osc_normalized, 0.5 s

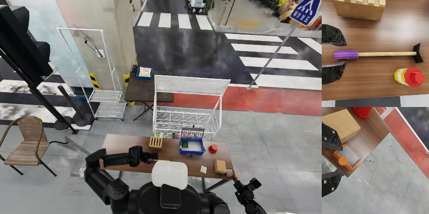R 213 -585 129, 58 -32 -75, -68 -69 -24, 44. L 357 130 54, 20 -26 -95, -98 0 -20, 33. Camera -51 58 1303, 64 0 -77, 4 -100 3

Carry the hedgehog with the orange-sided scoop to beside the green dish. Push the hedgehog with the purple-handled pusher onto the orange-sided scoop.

[0.044, -0.020, -0.055, 0.000, 0.000, 0.000, 0.02, 0.020, -0.024, -0.082, 0.000, 0.000, 0.000, 0.25]
